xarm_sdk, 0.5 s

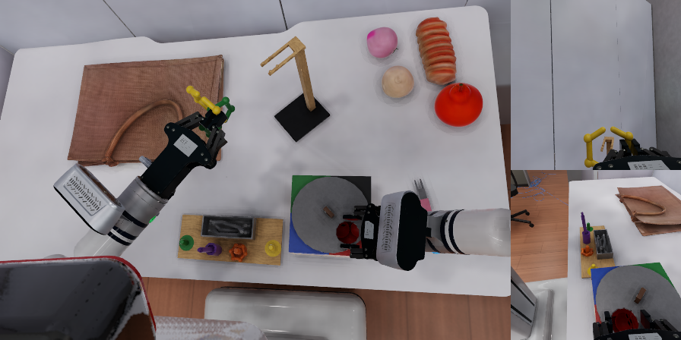R 213 -207 103, 6 67 -74, 100 -9 0, 44. L 349 -19 319, 78 -63 0, -63 -78 1, 7. Camera 134 -204 831, 25 23 -94, 5 -97 -22
right.set_servo_cartesian([213.0, -207.3, 103.1, -180.0, -42.1, 84.6])
right.set_gripper_position(694)
left.set_servo_cartesian([349.1, -19.4, 319.3, 96.7, -89.3, 44.5])
left.set_gripper_position(117)

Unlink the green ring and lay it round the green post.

right.set_servo_cartesian([219.4, -194.0, 141.0, -181.2, -45.4, 83.3])
right.set_gripper_position(324)
left.set_servo_cartesian([349.1, -19.4, 319.3, 101.3, -89.5, 39.9])
left.set_gripper_position(0)
